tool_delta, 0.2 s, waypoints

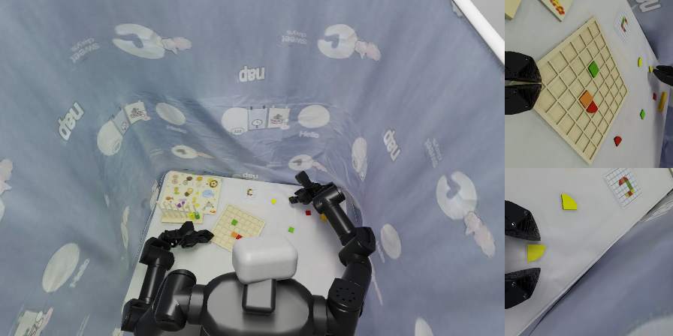R 231 1412 693, -37 85 38, 72 0 69, 37. L -185 1423 479, 74 61 28, 35 1 -94, 0. Camera 1438, 1 85 52, 100 -1 0

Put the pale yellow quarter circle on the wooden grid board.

R493498505500500500501 L495501501500499499500
